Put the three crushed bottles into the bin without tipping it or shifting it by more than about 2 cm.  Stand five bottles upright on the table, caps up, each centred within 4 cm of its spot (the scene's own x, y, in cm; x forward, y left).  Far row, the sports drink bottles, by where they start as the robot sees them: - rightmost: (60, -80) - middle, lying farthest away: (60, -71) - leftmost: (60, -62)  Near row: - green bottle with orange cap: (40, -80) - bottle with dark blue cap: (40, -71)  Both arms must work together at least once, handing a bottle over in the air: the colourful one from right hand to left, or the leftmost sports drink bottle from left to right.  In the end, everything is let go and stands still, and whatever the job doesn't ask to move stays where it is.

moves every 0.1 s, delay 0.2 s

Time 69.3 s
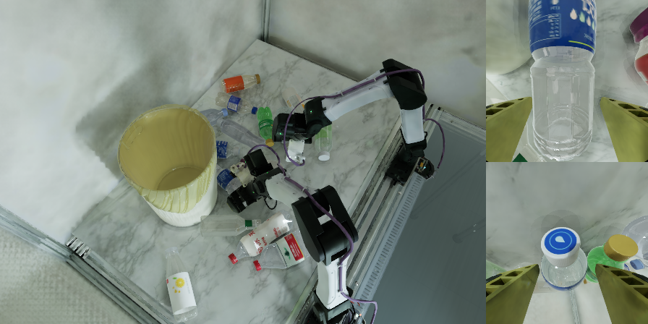C559 R541753427482586548402484492077 L500758370461589522571515569091

R501510503 L502500502
R501510503 L502501501
R501509503 L502501501
R501509503 L502501501
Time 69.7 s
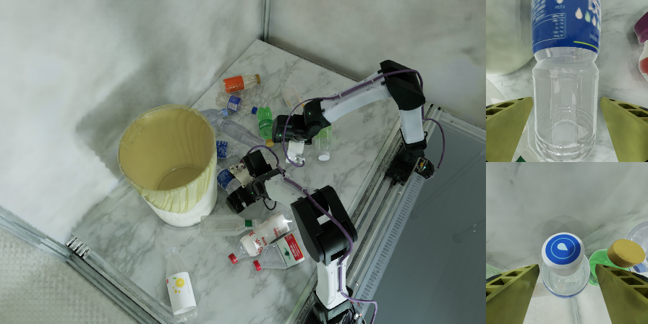C559 R541754427483586549402484492077 L499758370460589522571515569091

R501509503 L502501501
R502509503501501497500 L502501500
R502509503 L502501500
R501508502
R501506502
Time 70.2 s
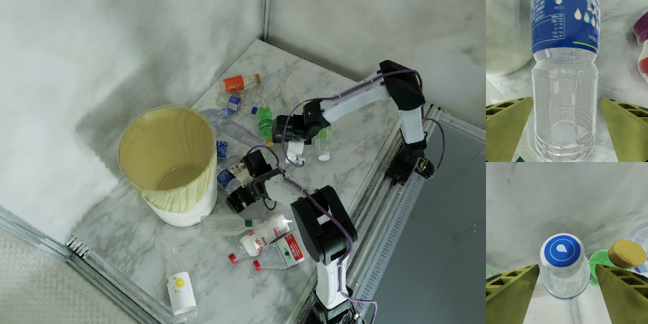C559 R541755427483586549401485492077 L500758370460589522571514569091

R501506502
R501505502
R501505502
R501505502
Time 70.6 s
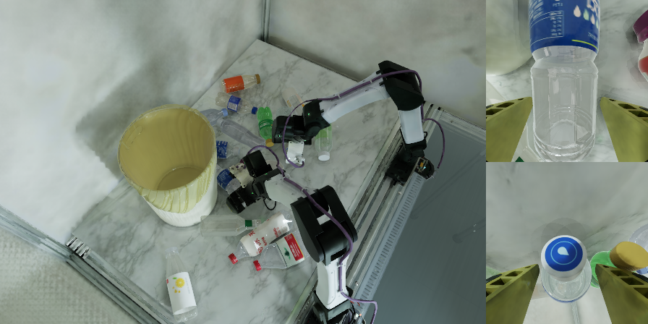C559 R541755427483586549401485492077 L500758370461589522571514569091

R501505502
R501505502
R500504502
R499502501
hold
R497498500
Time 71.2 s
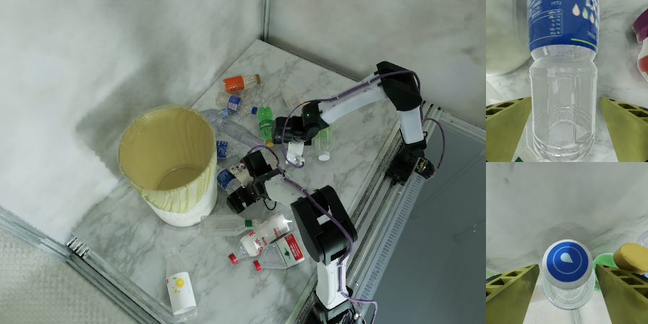C559 R541757428485586549401487493077 L500758370461589522571514569091

R497498500
R497498500
R497498500
R497498500
R497498500
R497498500
R497498500
R497498500500500501494 L500499500500500499494
R498498500500500501494 L500499500500500499494
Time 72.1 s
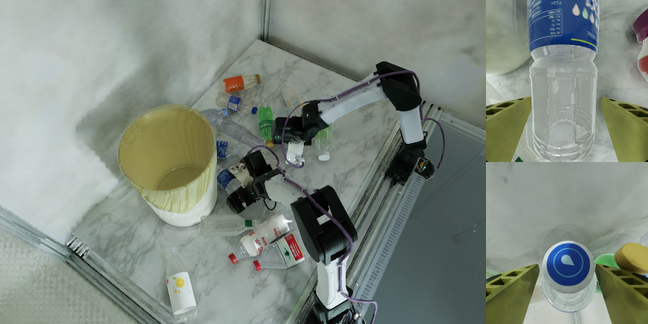C559 R541757428485586549401487493077 L500758370461589522571514569091

R499499500500500500488 L500499500500500500488
R500499500500500500488 L500499500500500500488
R500499500500500500488 L499499500500500500488
R500500500500500500488 L500499500500500500488
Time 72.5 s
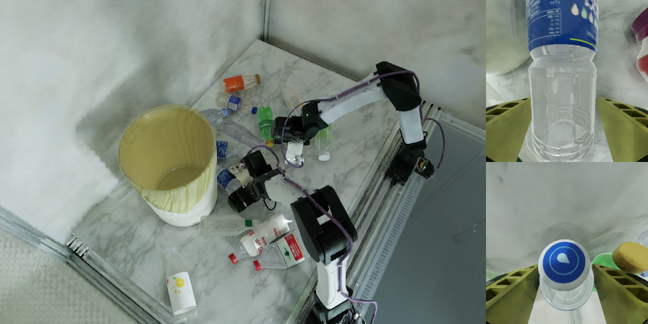C559 R541757428484586549401486493063 L500758370461589523571513569077

R500500500500500500488 L500499500500500500488
R500500500500500500488 L499499500500500500488
R500500500500500500494 L500499500500500500488
R500500500500500500494 L500499500500500500488
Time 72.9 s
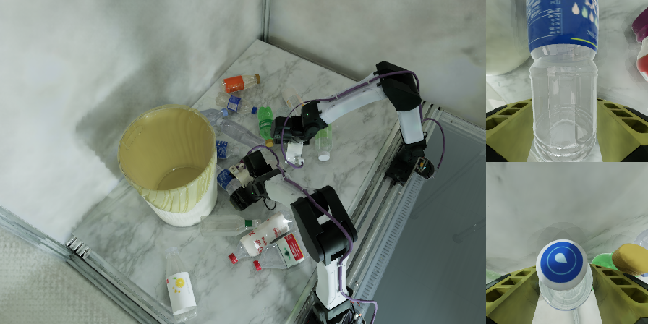C559 R541757428485586549401486493060 L500758370461589523571513569062

R500500500500500500494 L500499500500500500488
R500500500500500500504 L500499500499500500494
L500499500499500500494
L500499500499500500494
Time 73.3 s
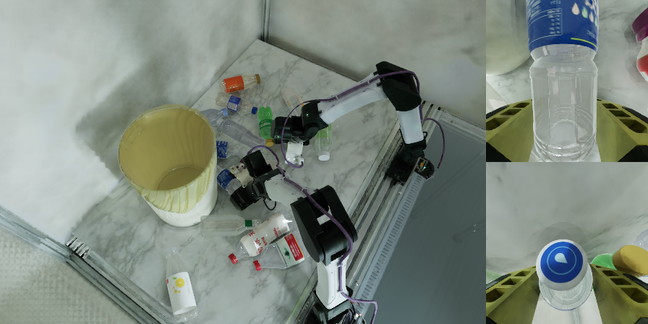C559 R541757428485586549401486493060 L500758370461589523571513569060

L500499500500500500504
R499486497 L504485501
R499472495 L509471502
R498455491499500502500 L512456502499499501500
R501443488499500502500 L514442503501498503500
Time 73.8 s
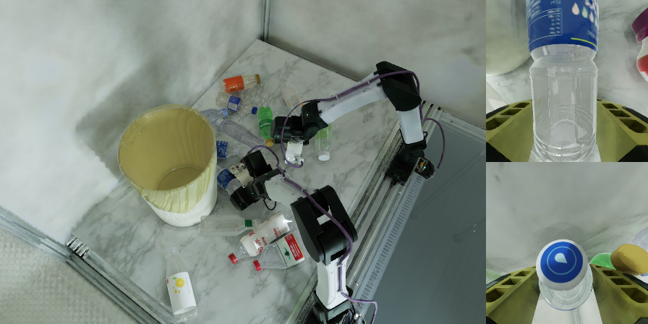C559 R539754428484585549401485493060 L500758370462590522571514569060

R502438490498502504500 L517432504503498504500
R500435491498503507500 L518431501503498504500
R501445503494510512500 L520452481498499500500
R502456515491516515500 L522473463492500497500
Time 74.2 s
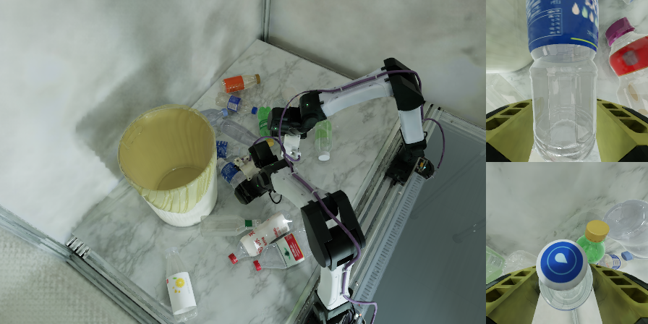C559 R535740427480585549402481494061 L505744372462590523573513567060

R500462529488522521500 L524482446490501494500
R495461541487527527500 L527485436490501492500
R493458546487530532500 L524482440492501493500
R489455545488530536500 L520479448495501495500
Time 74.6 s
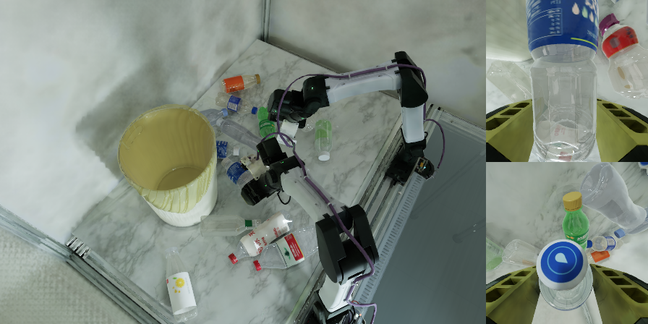C559 R535732436479585548406469515061 L512738360466593517574515565060

R487454545488530538500 L513484462497501497500
R486454546488529540500 L510490471497501497500
R486454548489529541500 L507493481497501498500
R487454549489529542500 L506493486
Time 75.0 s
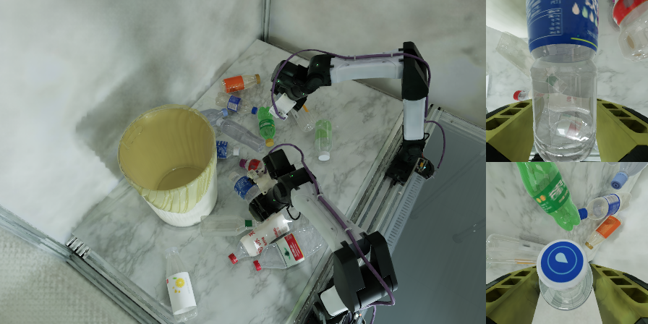C559 R535727454474583549427450547061 L516734349469594515575514564060

R487457549489528542500 L502497493
R486459551490527542500 L497500498500500501500
R486465552489527542500 L497500499
R486472553489526541500 L498500498
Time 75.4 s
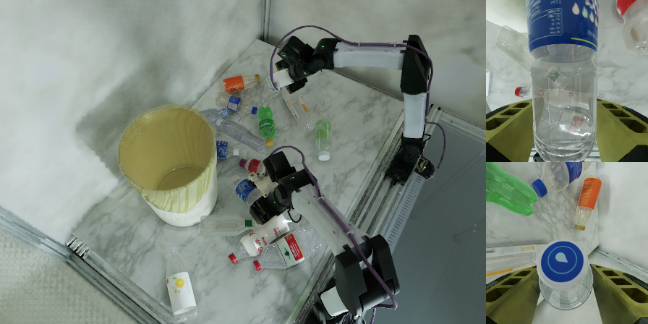C559 R537723473469579552463439570061 L517734348470594514576515564060

R487476554489525542500 L498499498
R488479555489524542500 L498499498
R490480555488523542500 L498499499
R491477555489522543500 L498499499
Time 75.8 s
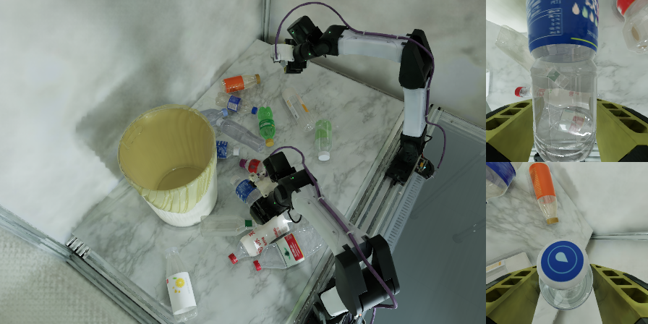C559 R539719492461573556507441581061 L517734348470595513576515563060

R492473554490522545500 L498499499
R492471553491521546500 L497499499
R493472552492520545500 L498499499
R495472552493519545500 L498499499
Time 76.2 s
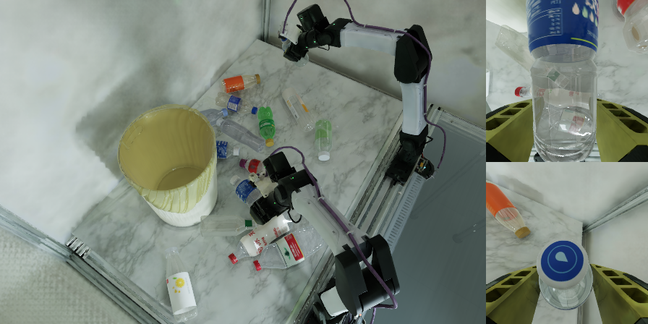C559 R544719510456566560547459579061 L517734348470595513576515563060

R497474548495517541500 L498499499
R499474544498515537500 L498499499
R497487531499511529500 L498499499
R496500521500507523500 L498499499
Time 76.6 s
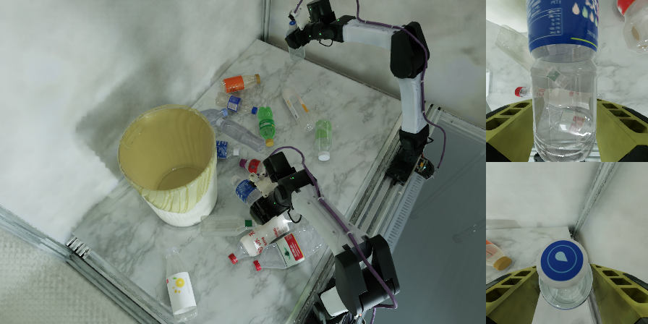C559 R549720526453558566574485566061 L517734348470595513576515563060

R492513510501502516500 L498499499
R491526502501499511500 L498498499
R490526499501497508500 L499498500
R490518498501497507500 L499498500
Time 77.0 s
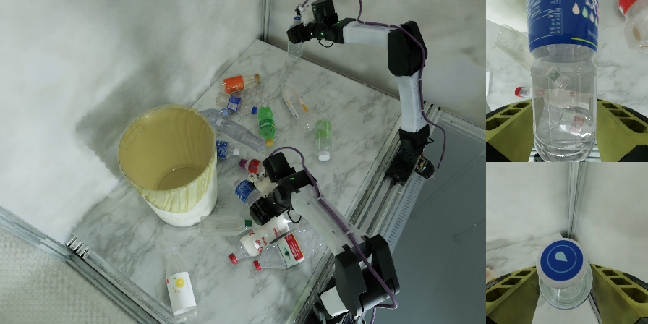C559 R551725531453554570581495559061 L516734347470595513576515564060

R489502500503497508500
R489492500504497508500
R489490500504497508500
R490492498503496507500
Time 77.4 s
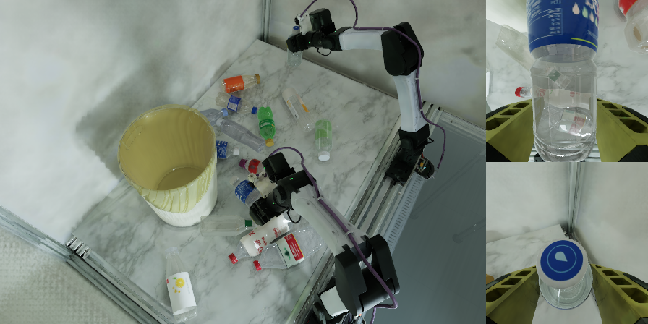C559 R551731531453555569581496558061 L516734347470595513576515564060

R491493498503496507500
R491494498503496507500
R491494498503496506500
R491493498503497506500
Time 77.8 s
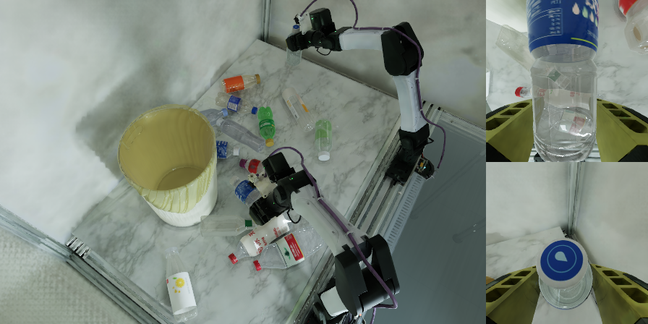C559 R550731531452554569581497559061 L516734347470595513576515564060

R492493498502497506500
R491493498502497506500
R491493498502497506500
R492493498503497506500
R492493498503497506500
R492493498503497506500
R492494498502497506500
R492494498502497506500
R492493498502497505500
R492492499503497505500
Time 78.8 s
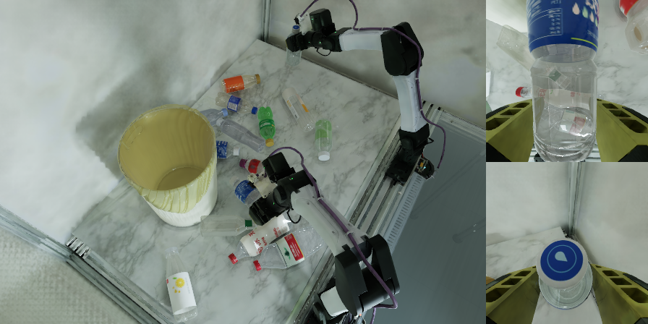C559 R550731531452554569581497559061 L516734347470594513575515564060

R493492499503497505500
R493493499503497505500
R493493498502497505500
R493493498502497504500
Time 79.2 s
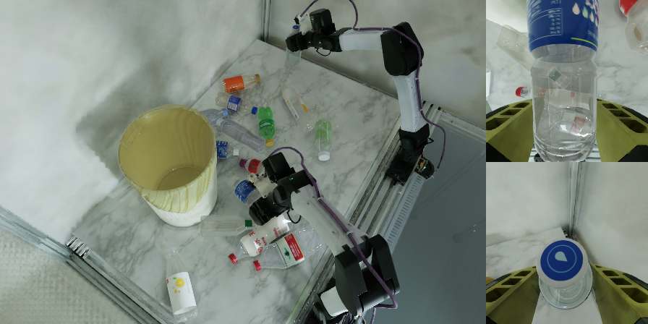C559 R550731531451553569581498559061 L516734347470594513575515564060

R493493499502497504500
R493493499502497504500
R490493498504496507500
R487493497505494509500
R488497497505495509500
R489499498504496507500
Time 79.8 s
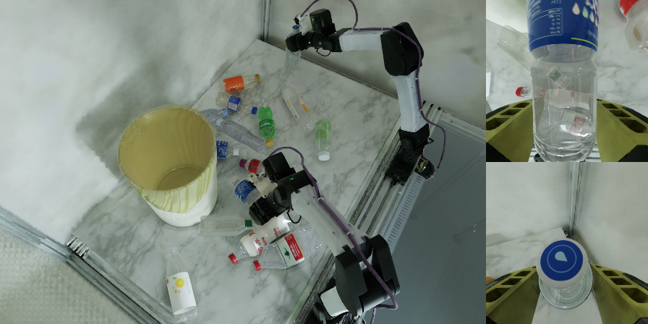C559 R550732531450552569580498560061 L516734347470594513575515564060

R490497499503497506500
R491496499503497505500
R495499499501498503500
R498503500500499501500
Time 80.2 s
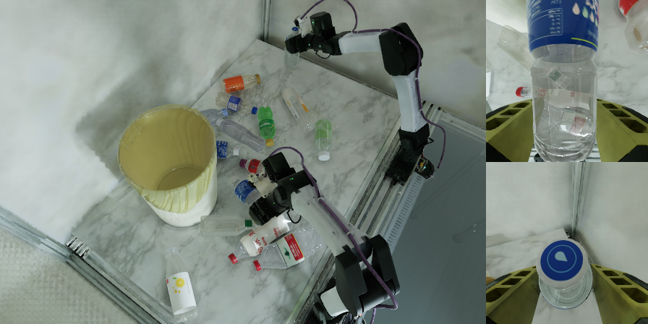C559 R549732531448550569580499560061 L516734347470594513575515564060

R498503500500499501531
R498503499500499501531
R498502500500499501517
R498501499
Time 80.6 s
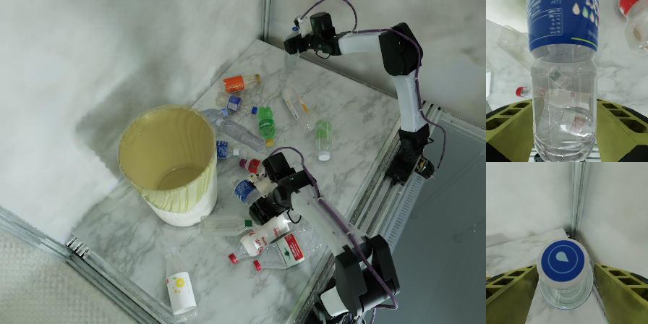C559 R549733531448550569580499560090 L516734347470594513575515564060

R498501499
R498501499
R499484494502498503500
R500466488504497506500
R508459479503497505500
R514448471503497504500
R510443466503497504500
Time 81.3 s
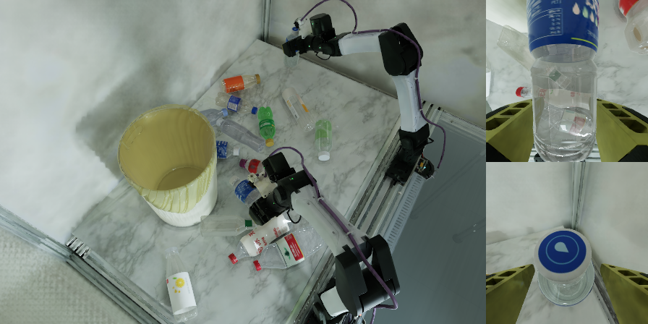C559 R551735529449553568580499561090 L516734347470594513575515564060

R504450461501497502500
R490466454498495497500
R479479446495495493500
R464486433494491490494
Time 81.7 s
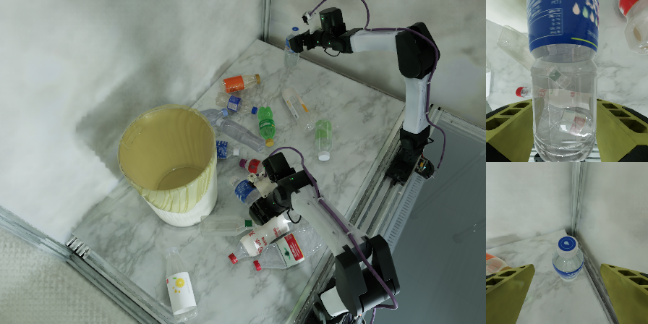C559 R553721521447550568579500562090 L516734347470594513575515564060

R457483427494489489494
R453488426494488487490
R452494427494488486493
R455498427494488486500
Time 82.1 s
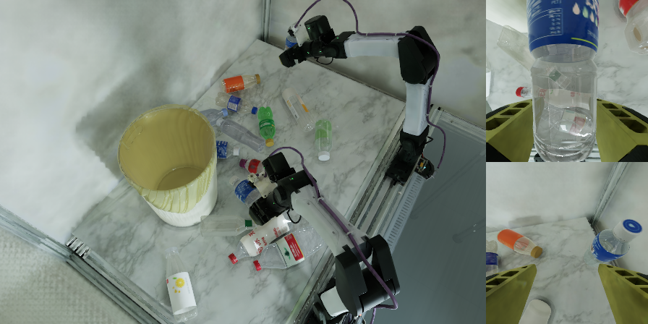C559 R538723498445563555568495573082 L516734347470594513575515564060

R457507427494488485500
R460512426494488485500
R461509425495487486500
R462504425497487488500
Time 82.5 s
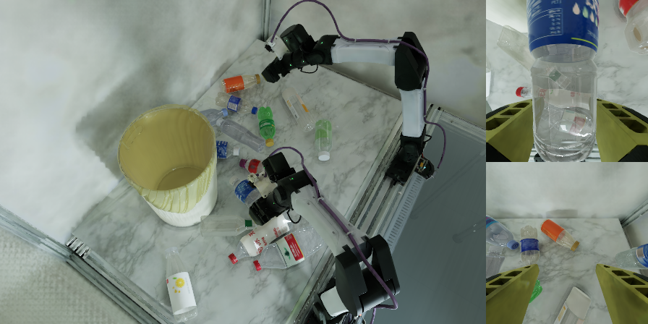C559 R520722474445571543554492584079 L516734347470594513575515564060

R462502424498487489500
R464503423499486491500
R465505421499485492500
R468506421500484493500
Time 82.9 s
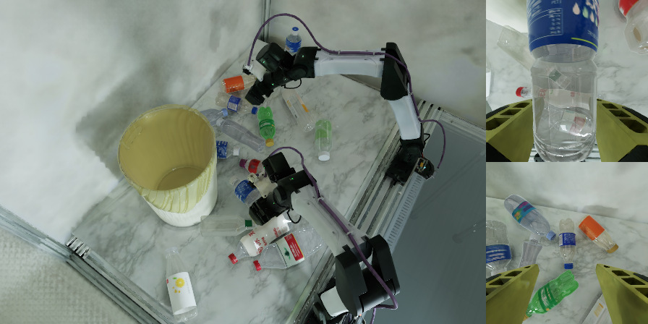C559 R504723448444577531537490592079 L516734347470594513575515564060

R468504421501484495500
R472504426502485497500
R475504431503486498500
R483510447503489497500
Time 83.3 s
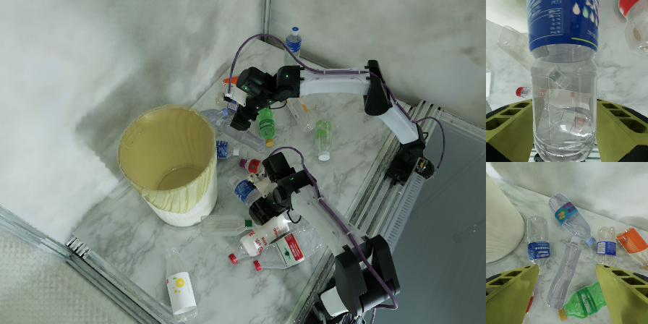C559 R490724422441578520519489598079 L516734347470594513575515564060

R488514460503491497500
R493522485503496496500
R492526502502499497500
R494523509502500498500
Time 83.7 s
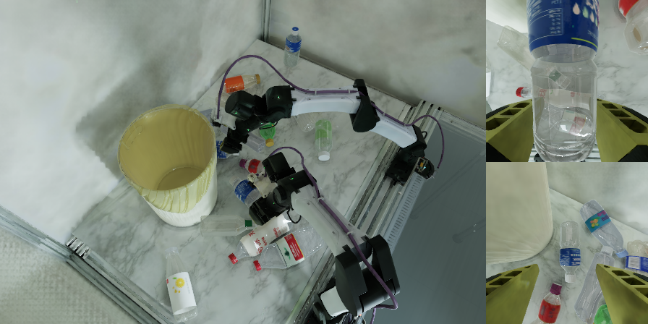C559 R484729405439578514508489599079 L516734347470594513575515564060

R496519510502501498500
R496507506
R496504502
R497503501
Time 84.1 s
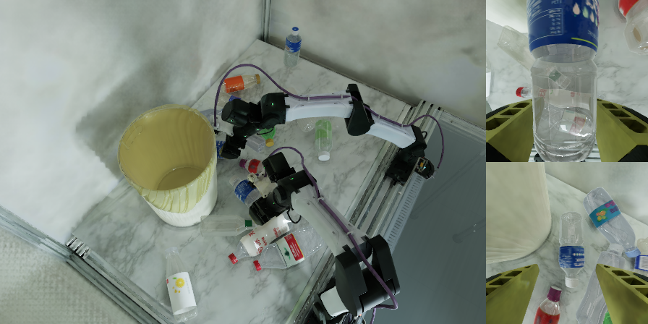C559 R484736408443580515509488599079 L516734347470594513575515564060

R498501501501499500500
R498501501
hold
hold
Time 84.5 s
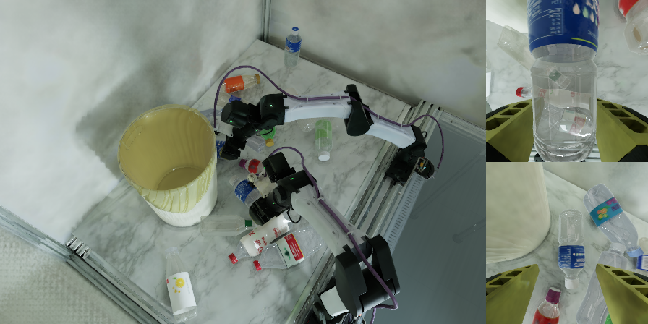C559 R483737408443581515509488599079 L516734347470594513575515564060

R499498501
R499497501
R499498501
hold
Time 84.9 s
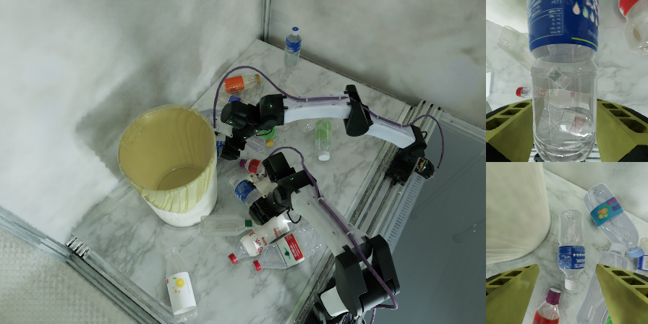C559 R483737408443581515509488599079 L516734347470594513575515564060

hold
hold
hold
hold
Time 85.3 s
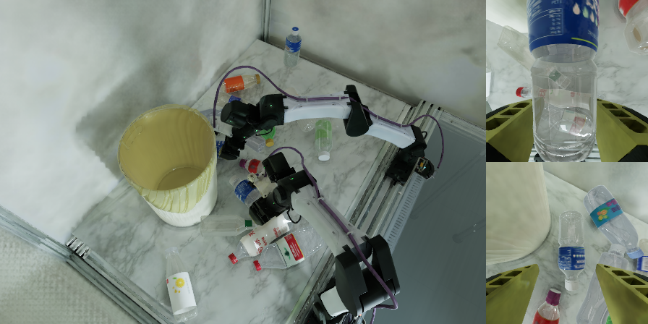C559 R483737408442580515509488599079 L516734347470594513575515564060

hold
hold
hold
hold
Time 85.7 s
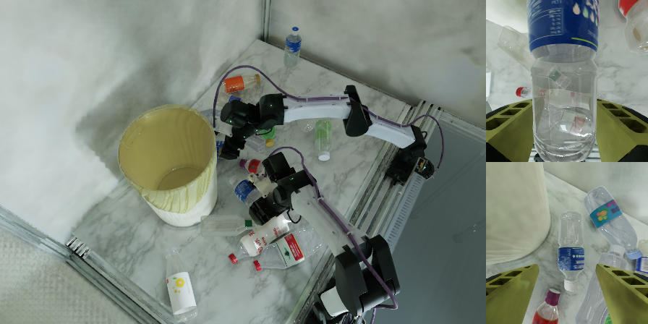C559 R483737408443580515508487599079 L516734347470594513575515564060

hold
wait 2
R500504499505500501500
R500508499509500501500
R498522500512500501500
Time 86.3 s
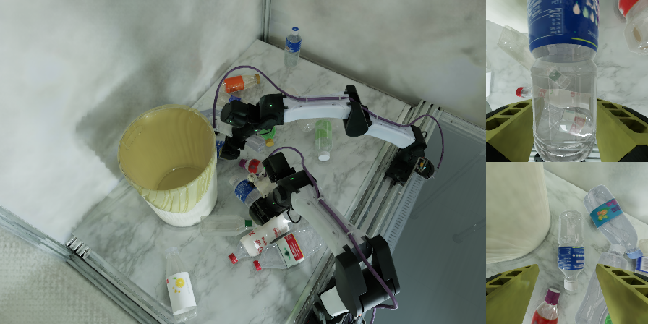C559 R483737408443581516508486599079 L516734347470594513575515564060

R493520502512500503500
R488512499510499506500
R485507501507499507500
R487512504504499505500
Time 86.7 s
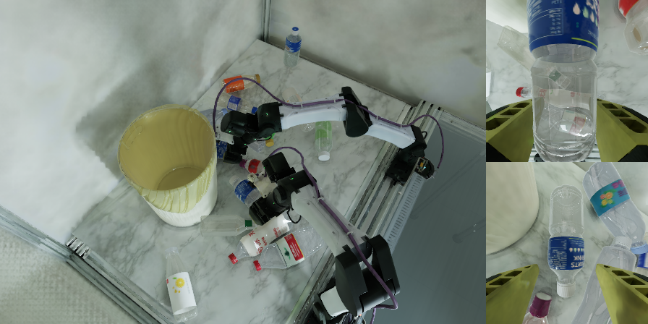C559 R484747411447581525508476597079 L516734347470594513575515564060

R490518506502500503500
R493519506
R494516504
R495512504
